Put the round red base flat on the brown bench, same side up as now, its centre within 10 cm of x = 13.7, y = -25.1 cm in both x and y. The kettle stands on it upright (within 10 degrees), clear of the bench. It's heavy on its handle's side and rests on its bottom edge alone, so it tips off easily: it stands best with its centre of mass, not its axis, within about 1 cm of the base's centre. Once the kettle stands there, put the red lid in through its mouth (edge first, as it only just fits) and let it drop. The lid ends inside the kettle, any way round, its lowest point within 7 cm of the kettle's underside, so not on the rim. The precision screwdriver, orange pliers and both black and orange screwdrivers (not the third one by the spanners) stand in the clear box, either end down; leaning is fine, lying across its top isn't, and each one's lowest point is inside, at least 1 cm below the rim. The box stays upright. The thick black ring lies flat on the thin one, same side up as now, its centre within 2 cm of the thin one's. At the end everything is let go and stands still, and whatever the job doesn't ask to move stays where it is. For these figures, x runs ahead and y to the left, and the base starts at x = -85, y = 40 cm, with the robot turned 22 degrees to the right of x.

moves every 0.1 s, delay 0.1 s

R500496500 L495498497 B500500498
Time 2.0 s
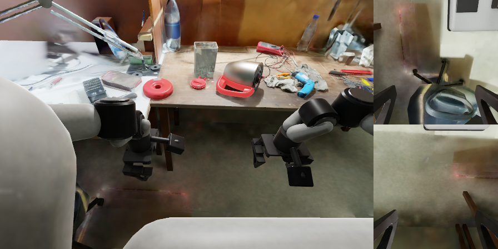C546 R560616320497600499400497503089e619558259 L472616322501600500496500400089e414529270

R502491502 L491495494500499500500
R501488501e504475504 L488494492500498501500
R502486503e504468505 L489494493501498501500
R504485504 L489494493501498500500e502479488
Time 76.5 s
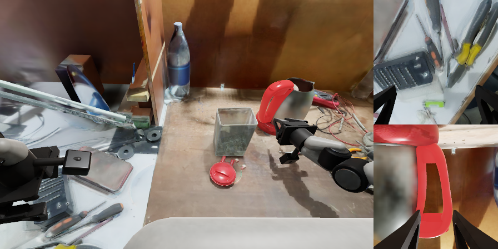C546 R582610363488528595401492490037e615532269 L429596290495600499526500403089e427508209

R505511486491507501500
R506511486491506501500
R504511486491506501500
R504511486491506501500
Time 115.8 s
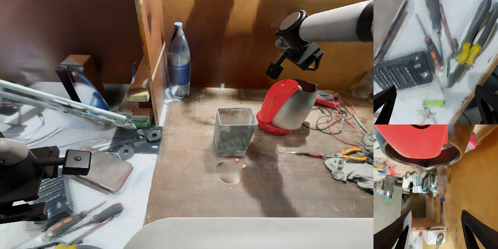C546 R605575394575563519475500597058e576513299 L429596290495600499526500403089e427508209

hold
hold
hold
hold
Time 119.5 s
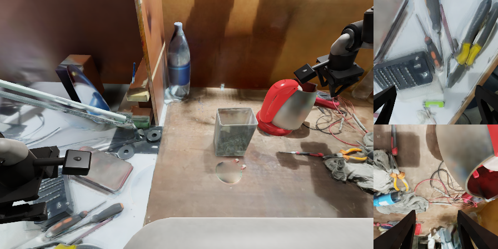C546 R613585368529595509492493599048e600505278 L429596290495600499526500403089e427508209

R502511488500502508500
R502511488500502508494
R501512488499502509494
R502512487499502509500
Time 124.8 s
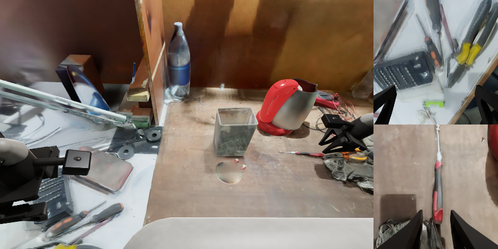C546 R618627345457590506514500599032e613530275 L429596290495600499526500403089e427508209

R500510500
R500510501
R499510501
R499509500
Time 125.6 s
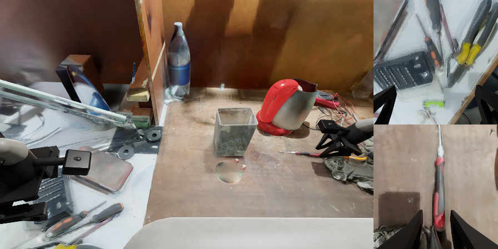C546 R618633345457590506514500599032e612534277 L429596290495600499526500403089e427508209

R499506501
R500507501
R500507500
R500508500
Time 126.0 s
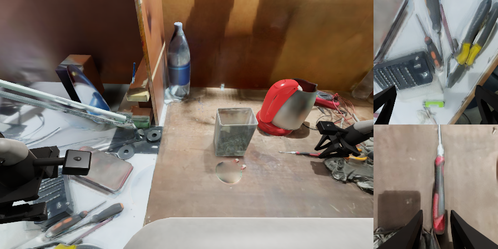C546 R618635345457590506514500599032e612536278 L429596290495600499526500403089e427508209

R499507501
R499505501
R499505501
R500506501
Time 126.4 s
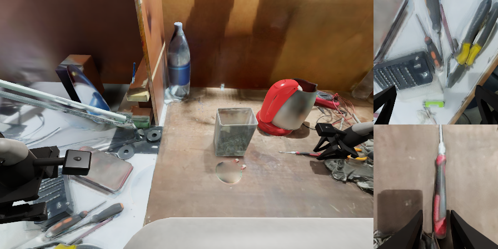C546 R617636345457590506514500599032e612537279 L429596290495600499526500403089e427508209

R500506500
R499504500500500500469
R500502501500500500469
R500501501500500500483
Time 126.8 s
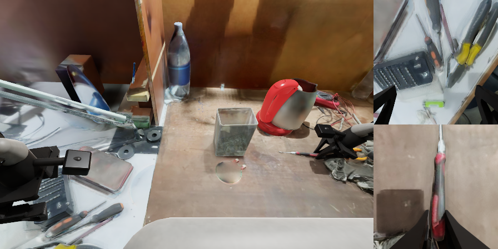C546 R617638345457590506514500599016e611538279 L429596290495600499526500403089e427508209

R500502500500500500488
R499502500500500500488
R499501500500500500488
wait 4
R497496501
R496490503
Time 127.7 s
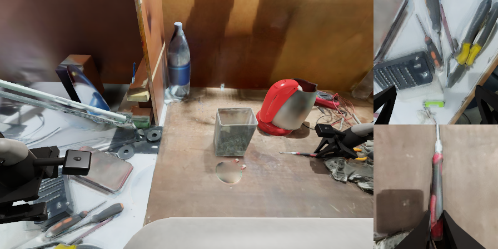C546 R618638345457590506514500599013e611538279 L429596290495600499526500403089e427508209

R495490505
R498487506501499499490
R497487503501498498490
R495485504502497497490
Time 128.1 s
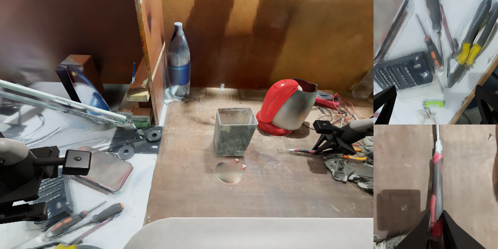C546 R615634347457590506513499599013e611535279 L429596290495600499526500403089e427508209

R496484505503497496490
R497484506503498496490
R498486504502498497490
R497487504503497496490
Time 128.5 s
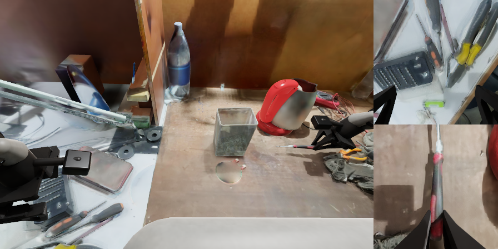C546 R612629348460591507508497600013e612530277 L429596290495600499526500403089e427508209

R496487504504496494490
R494486505504495494490
R494484506504495494490
R496485505504495494490
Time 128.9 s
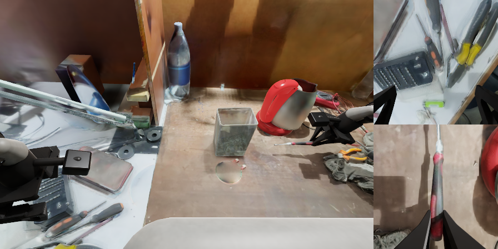C546 R610624350465594508502492600013e612526275 L429596290495600499526500403089e427508209

R498490503503497496490
R498490504503497496490
R497489503503496495490
R494486504504495494490
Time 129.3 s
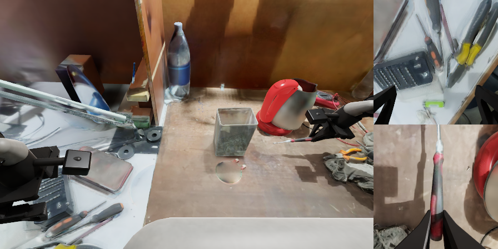C546 R608620350470595509496489599013e611522274 L429596290495600499526500403089e427508209

R494485506505495494490
R495485505505495495490
R498489503503497496490
R498489503503497496490
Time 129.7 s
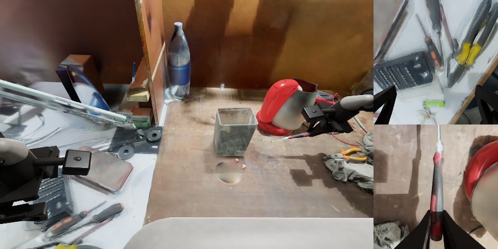C546 R604615352475596512488484598013e611518272 L429596290495600499526500403089e427508209

R496488503504496495490
R494486505504495494490
R495485505504495494490
R495485505504495495490
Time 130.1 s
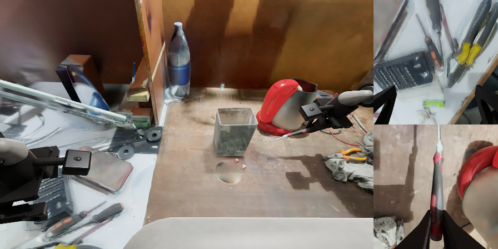C546 R602611353481597515481482596013e611515271 L429596290495600499526500403089e427508209

R495489504504496496490
R497489504504497495490
R496488503504496495490
R494486504504495495490
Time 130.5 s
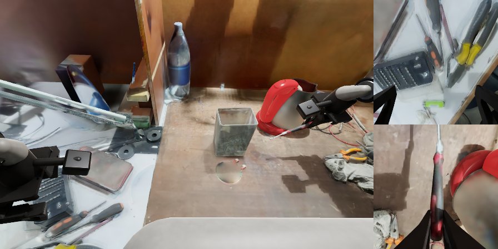C546 R600607354486597518474479594013e610512269 L429596290495600499526500403089e427508209

R494485505505495494490
R495486505505495494490
R497490504503497497490
R498489504503497496490
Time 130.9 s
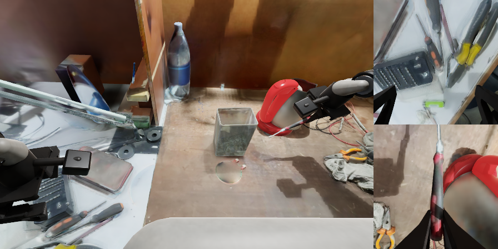C546 R597602355490597522466476591013e609509268 L429596290495600499526500403089e427508209

R496488503503496495490
R492485504504495495490
R493485505504495495490
R495486504504495495490
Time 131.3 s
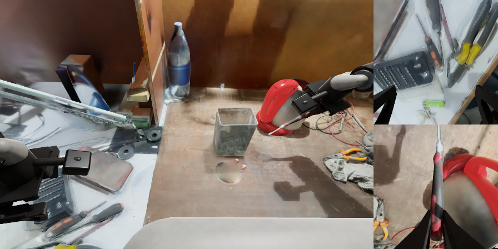C546 R595598357494597525460475588013e608507267 L429596290495600499526500403089e427508209

R496489503503496495490
R495489503503496495490
R494488504504495495490
R493486504504495495490
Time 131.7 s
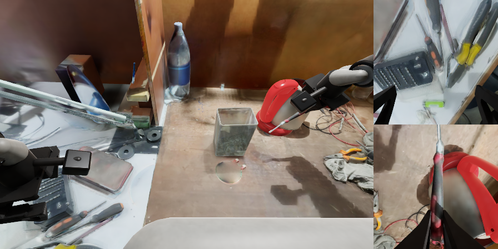C546 R593594358499596529453474584013e608505265 L429596290495600499526500403089e427508209

R493485504504495494490
R493486504504495494490
R494490503503496496490
R494491503503496496490
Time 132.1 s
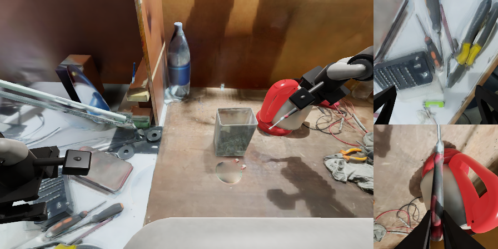C546 R590588359503594534446473580013e607502264 L429596290495600499526500403089e427508209

R494490503503495495490
R492486504504495495490
R491485505504495495490
R492486504504494494490
